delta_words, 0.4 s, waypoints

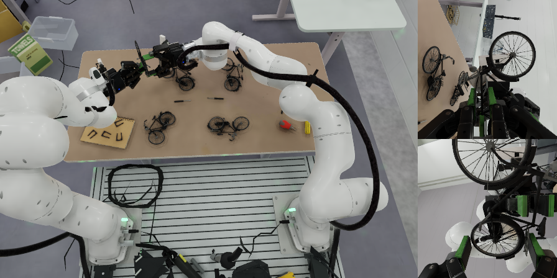R -253 816 679, -87 -13 -47, -7 99 -13, 76. L -278 864 720, 70 13 70, 3 -99 16, 14. Camera 1028, 0 91 41, 100 0 0

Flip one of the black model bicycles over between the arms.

R right 0 tipaway 0 close 41 L right 1 down 1 away 3 tipaway 0 close 14
